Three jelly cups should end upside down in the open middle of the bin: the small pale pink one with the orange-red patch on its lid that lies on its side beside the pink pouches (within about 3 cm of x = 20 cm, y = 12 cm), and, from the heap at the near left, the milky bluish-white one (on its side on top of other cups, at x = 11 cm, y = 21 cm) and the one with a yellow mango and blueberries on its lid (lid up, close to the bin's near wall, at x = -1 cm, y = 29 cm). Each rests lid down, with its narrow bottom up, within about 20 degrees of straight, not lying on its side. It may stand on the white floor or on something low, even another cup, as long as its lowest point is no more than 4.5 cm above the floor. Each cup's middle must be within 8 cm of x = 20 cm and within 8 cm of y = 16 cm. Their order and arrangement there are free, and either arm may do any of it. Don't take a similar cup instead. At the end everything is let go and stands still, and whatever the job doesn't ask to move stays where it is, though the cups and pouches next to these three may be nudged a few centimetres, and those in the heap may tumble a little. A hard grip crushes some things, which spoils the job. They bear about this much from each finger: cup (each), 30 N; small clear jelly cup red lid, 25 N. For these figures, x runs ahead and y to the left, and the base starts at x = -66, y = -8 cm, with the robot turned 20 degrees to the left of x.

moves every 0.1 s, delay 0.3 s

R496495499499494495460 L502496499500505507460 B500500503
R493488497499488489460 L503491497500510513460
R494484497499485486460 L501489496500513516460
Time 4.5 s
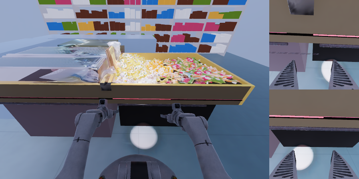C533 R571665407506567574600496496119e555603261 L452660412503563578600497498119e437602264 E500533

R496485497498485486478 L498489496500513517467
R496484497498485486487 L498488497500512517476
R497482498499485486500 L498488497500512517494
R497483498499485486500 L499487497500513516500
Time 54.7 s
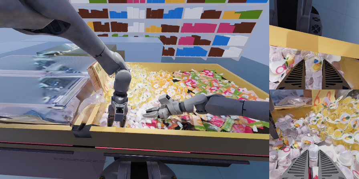C533 R516633383427558537545499589031e619556281 L470637352483598490402482490059e456486317 E500533

R502506498 L498501501
R501506498 L498501501
R500504498 L498501501
R501502499 L498501501
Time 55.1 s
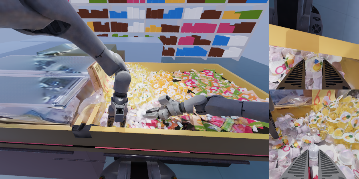C533 R516634383427558537545499589031e619556281 L470637352483598490402482490059e456486317 E500533

L498501501
L498501501
L498501501
L498501501
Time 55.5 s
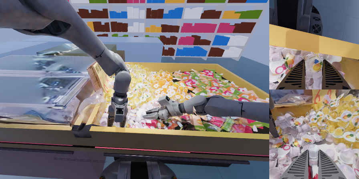C533 R516635383428558537545499590031e618556281 L470637352483598490402482490059e456486317 E500533

L498501501
L498501501
L498500501
R500500500500500500520 L498500501500500501495
R500500500500500500520 L498501502500500501495
R500500500500500500512 L498501502501500501495
L499500501500500500495
L499500501500500500495
L499500501500500500495
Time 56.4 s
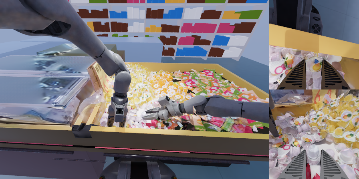C533 R516635383428558537545499590049e618556281 L470637352482598491402481490054e456487317 E500533

L499500501500500500495
L499500501500500500495
L500500500500500500495
L500500500500500500495
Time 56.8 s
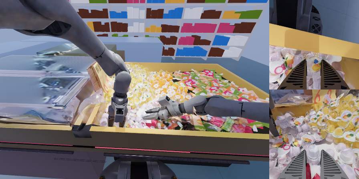C533 R516635383428558537545499590049e618556281 L470638352482598491402481490045e456487317 E500533

L500500500500500500495
L500500500500500500495
L500499500500500500495
L500499500500500500495
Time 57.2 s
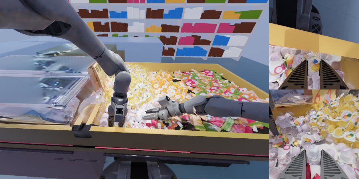C533 R516635383428558537545499590049e618556281 L469638352482598491402481490039e456487317 E500533

L500500500500500500495
L500500500500500500508
hold
hold
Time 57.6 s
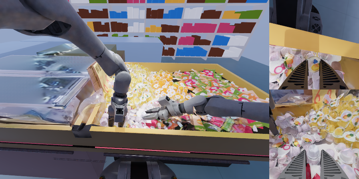C533 R516635383428558537545499590049e618556281 L469637352482598491402481490038e456487317 E500533

hold
R504492498 L500487500
R509484496 L500474500
R511480496498500500500 L502467500
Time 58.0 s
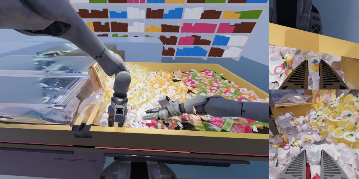C533 R516635383428558537545499590049e619556280 L469637352482598491402481490038e456485316 E500533

R511478497497501501500 L504467501501501499500
R510476500496502503500 L507471503503504497500
R509477500495502504500 L510474504505506495500
R508478501492502505500 L515478506507509493500e481477485
